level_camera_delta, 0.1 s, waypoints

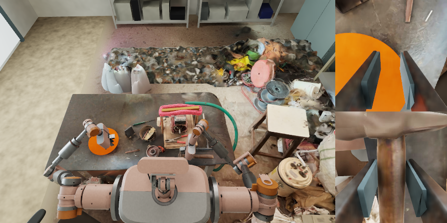R 87 1278 517, -17 98 -9, 9 11 99, 27. L -414 1223 590, 20 98 5, 24 0 -97, 20. Camera 1345, -2 82 57, 100 3 0

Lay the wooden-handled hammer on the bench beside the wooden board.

R440530515499496500473 L500500500500500500499
